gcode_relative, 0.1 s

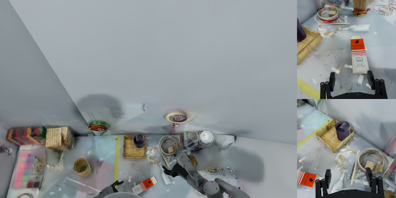R 330 -133 149, 59 59 -56, 71 -71 0, 70. L 219 88 61, 45 -75 -49, -86 -51 0, 65. Camera 71 -50 1278, 46 2 -89, 1 -100 -2

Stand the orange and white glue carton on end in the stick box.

T1 G91 G1 X0.0 Y0.0 Z0.0 A0.0 B0.0 C0.0 S70.2
T2 G91 G1 X-2.9 Y-3.7 Z-5.0 A0.0 B0.2 C-0.1 S63.8
